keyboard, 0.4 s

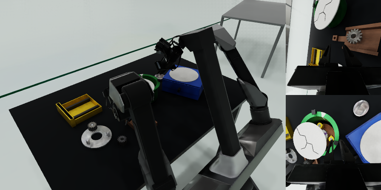R 87 546 962, -38 84 40, 87 18 46, 17. L -69 581 709, 7 57 82, 61 63 -49, 34. Camera 694, 0 59 81, 100 0 0

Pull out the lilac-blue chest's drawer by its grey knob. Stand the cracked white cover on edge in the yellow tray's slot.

R> d38 f2 s15 k8 e13 l3 z9 L> a11 r3 w25 i11 e11 j6 x3
